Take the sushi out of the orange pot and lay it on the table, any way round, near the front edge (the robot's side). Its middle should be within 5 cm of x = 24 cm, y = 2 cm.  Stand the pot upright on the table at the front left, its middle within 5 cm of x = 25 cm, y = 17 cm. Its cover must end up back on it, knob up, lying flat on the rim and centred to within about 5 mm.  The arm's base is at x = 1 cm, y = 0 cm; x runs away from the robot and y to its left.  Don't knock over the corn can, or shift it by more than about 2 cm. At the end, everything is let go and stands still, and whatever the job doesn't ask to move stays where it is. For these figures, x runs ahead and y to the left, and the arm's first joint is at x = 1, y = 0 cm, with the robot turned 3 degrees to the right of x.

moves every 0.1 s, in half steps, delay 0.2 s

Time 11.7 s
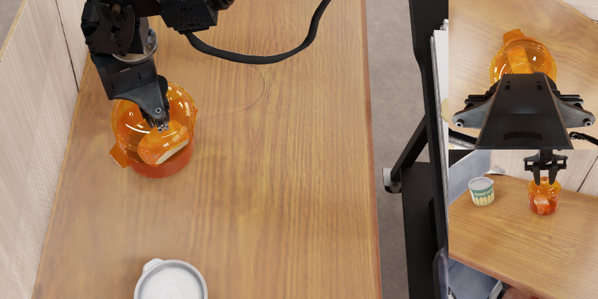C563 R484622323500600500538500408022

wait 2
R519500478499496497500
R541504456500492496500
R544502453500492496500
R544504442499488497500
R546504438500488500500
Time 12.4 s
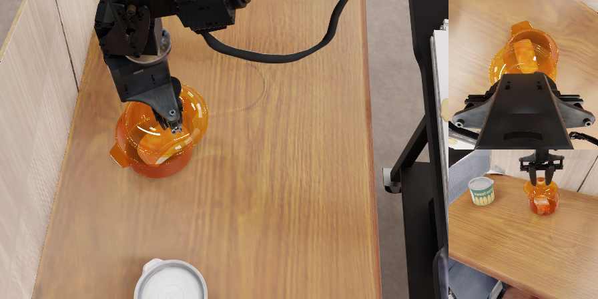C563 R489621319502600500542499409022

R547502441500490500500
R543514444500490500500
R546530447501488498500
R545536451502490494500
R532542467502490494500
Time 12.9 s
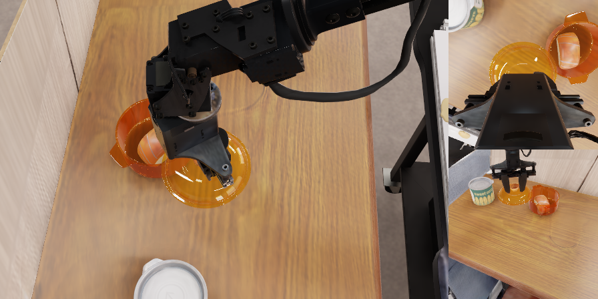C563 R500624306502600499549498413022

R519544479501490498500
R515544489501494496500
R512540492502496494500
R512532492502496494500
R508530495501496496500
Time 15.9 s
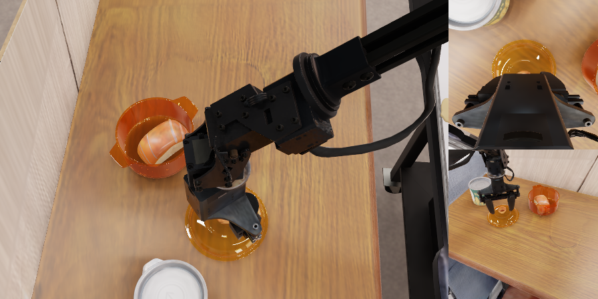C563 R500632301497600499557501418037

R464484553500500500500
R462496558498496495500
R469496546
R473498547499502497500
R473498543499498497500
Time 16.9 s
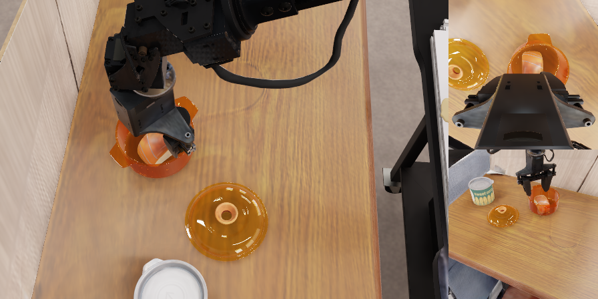C563 R485628320497600501565503424037

R492502520497502497500
R495498513
R499502508
R505508504
R505510504497504497500
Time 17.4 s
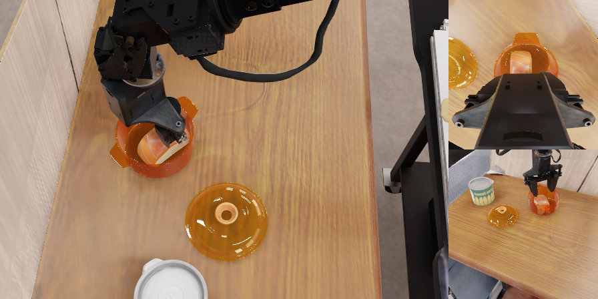C563 R484629322499600501566502425037

R503508503
R503504503
hold
R500498504
hold
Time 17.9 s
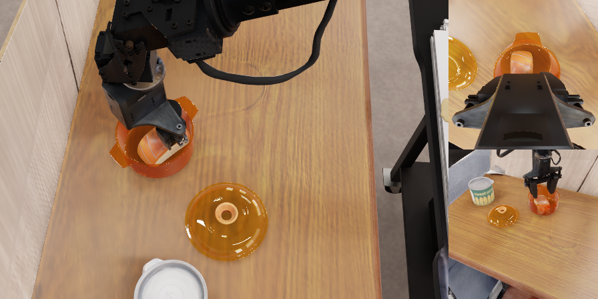C563 R484631322500600501566501425037

R501498503
hold
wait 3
R502510501498504499500
R507524498499508497500
R505530498499506497500
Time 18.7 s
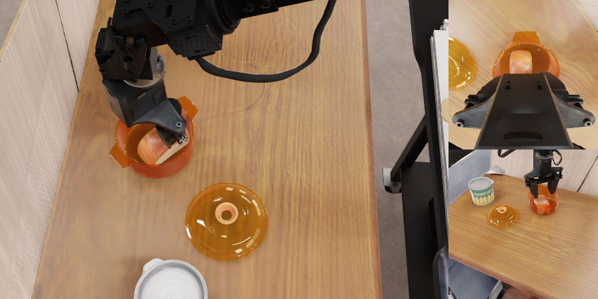C563 R484631323500600500565500424037

R503532499
R502530501
R502528501
R500520500
R496510499501500503500
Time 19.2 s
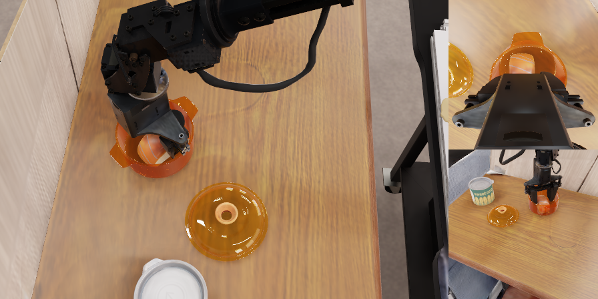C563 R485637323501600499564499423037

R498504499501500503494
R500502500502502501494
R500502500502500501488
R500502500500500500488
R500502500500500500488
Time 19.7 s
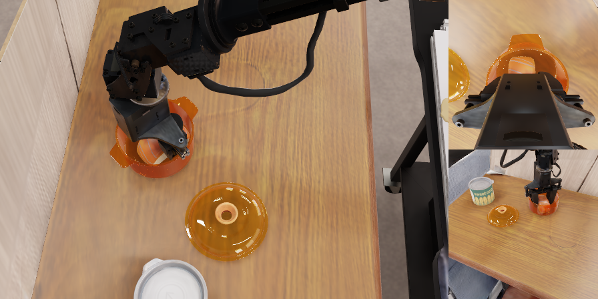C563 R485638323500600499563499423029

R500500500502500501494
R500500500502500501494
R491474501500500504494
R482446502500500511504
R492424499500500506500
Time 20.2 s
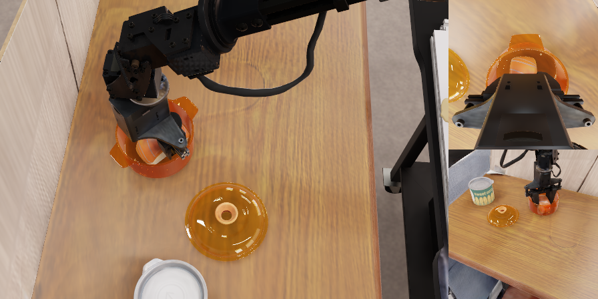C563 R485638323500600499563499422029

R503408499501500498500
R498432499
R496470500
R500490500
R500492500
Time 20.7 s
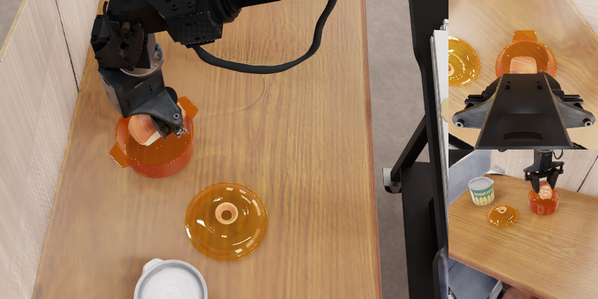C563 R484627323500600499563500422029

R500490500
R500492500
R499492502
R498494499
R498496499
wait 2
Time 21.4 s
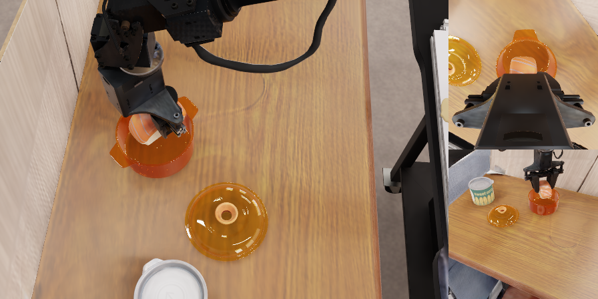C563 R484626323500600499563499422029

hold
R531502493499500497500
R560506485498498493500
R564504484500498494500
R562502485
R567500483
R565498482
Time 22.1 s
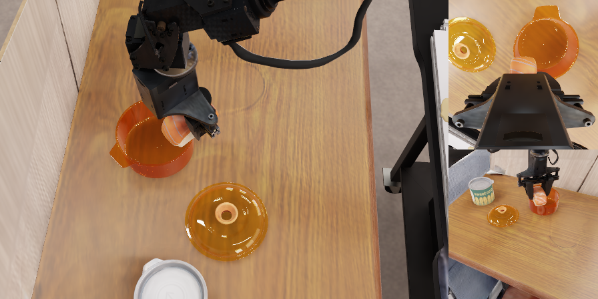C563 R496626321504600499562496422029

R565500482499500504500
R569502482
R566502485
R564508484501500503500
R566518485
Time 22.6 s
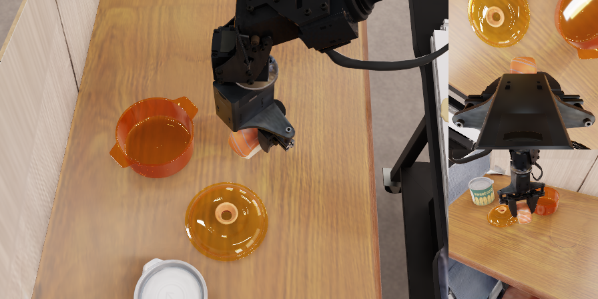C563 R513626318504600498562496422029

R566520485
R552526488501500498500
R538532491
R529534492501498498500
R526530495500498496500
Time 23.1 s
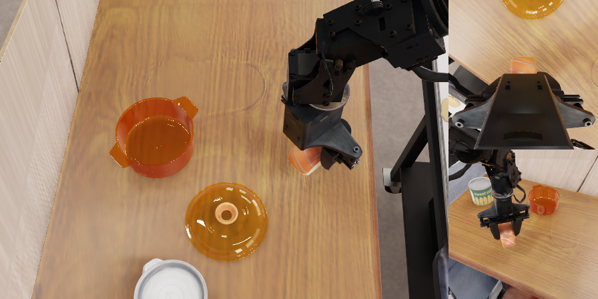C563 R527631315504600498560496420029

R517520496
R509520499502498501500
R504524500
R504524500
R506524502503496499500
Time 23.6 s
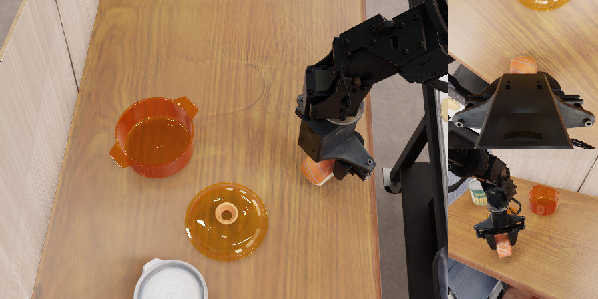C563 R529636314503600498560497420029

R506522502
R502516501503496503500
R496514500502496505500
R498512499
R503508499
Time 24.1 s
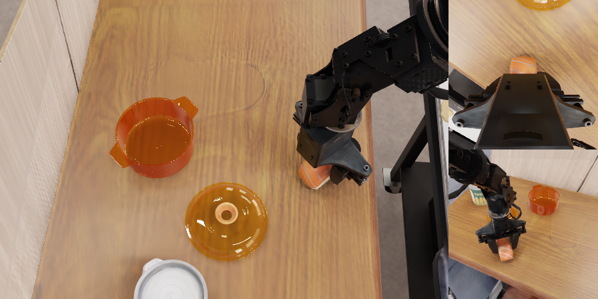C563 R528638315500600499561499421029

R503508499500498500514
R503506499502498501514
R504508500500498500510
R504508500
R504504500
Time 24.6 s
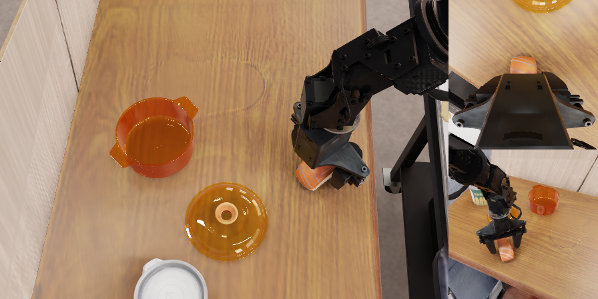C563 R528639315500600500561500421042

R503504499
hold
hold
hold
hold
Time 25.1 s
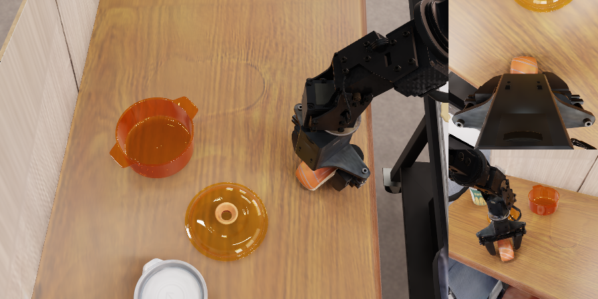C563 R528639314500600500561500421042

hold
R487464501501500509500
R472428500502498518500
R452422501502500511496
R433430502500500504500
R424460503501500498489
R426484501500500494490
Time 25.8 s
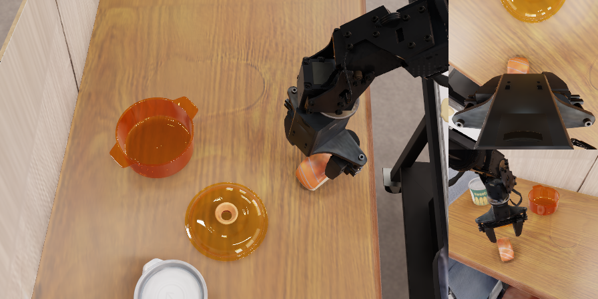C563 R521627315494600500561503421039

R446498500500500494494
R444500500500500496490
R435500501499500497491
R433500502500500500495
R446506500
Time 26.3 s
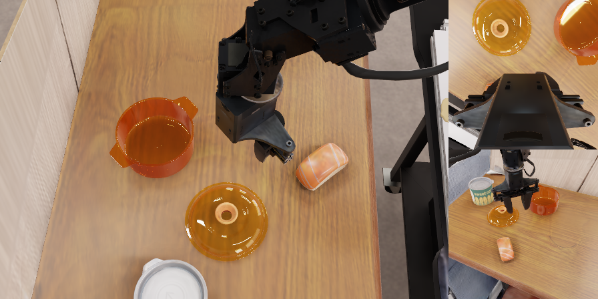C563 R505625315496600500561503421023

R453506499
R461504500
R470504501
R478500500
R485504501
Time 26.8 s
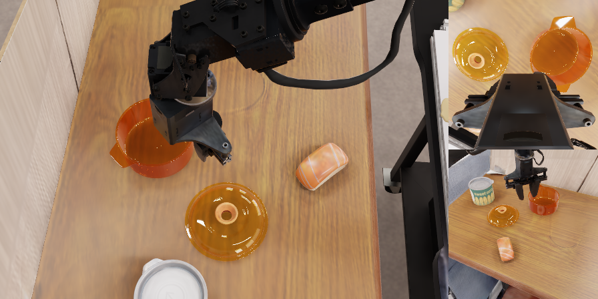C563 R493627316496600501561503421022

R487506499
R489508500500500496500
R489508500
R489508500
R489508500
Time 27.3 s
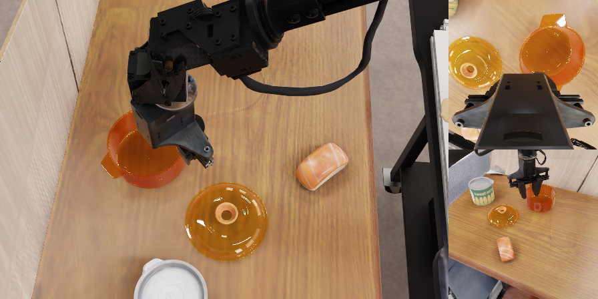C563 R490629316498600501561502421022

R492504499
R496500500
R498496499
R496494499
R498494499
